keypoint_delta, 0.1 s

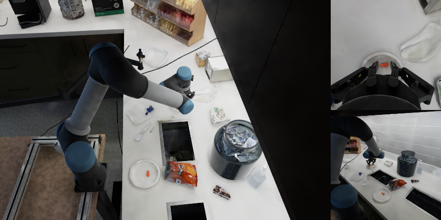R 119 1102 1005, 5 96 27, 98 0 -21, 41. Camera 1128, 1 77 64, 100 -1 0

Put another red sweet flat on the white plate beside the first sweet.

R499500500539500491461500508
